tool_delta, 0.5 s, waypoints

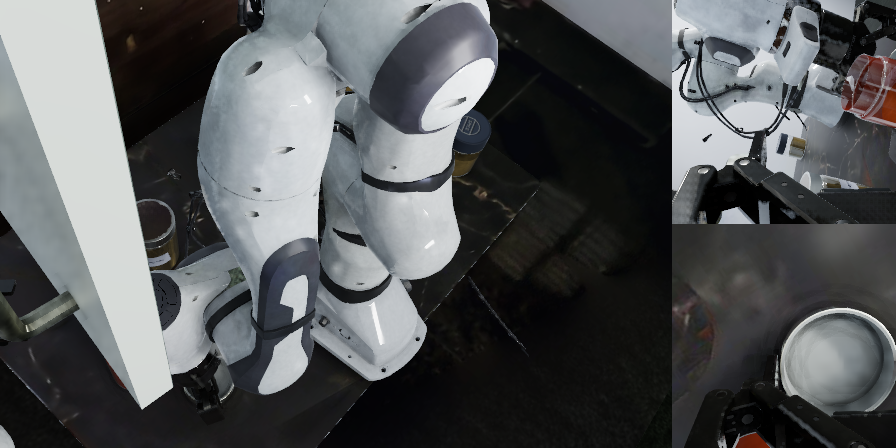R -45 994 302, 16 99 6, 35 0 -94, 85. L -285 844 337, 100 0 10, 3 95 -30, 88. Camera 1004, 13 85 51, 99 -15 0

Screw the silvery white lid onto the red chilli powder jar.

R505499450500500500452 L500500500500500528501
